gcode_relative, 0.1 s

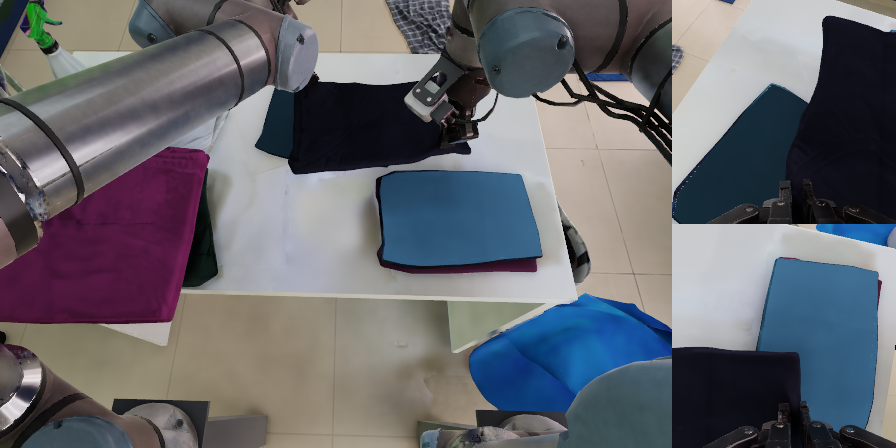R 486 -165 193, -9 -1 -100, -98 -17 9, 10. L 622 70 193, 11 -35 -93, -93 -38 3, 11. Camera 76 -3 749, 41 3 -91, 3 -100 -2

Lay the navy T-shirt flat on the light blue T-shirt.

T1 G91 G1 X0.0 Y0.0 Z0.0 A0.0 B0.0 C0.0 S0.0
T2 G91 G1 X0.4 Y0.0 Z-0.6 A0.0 B0.0 C0.0 S0.3
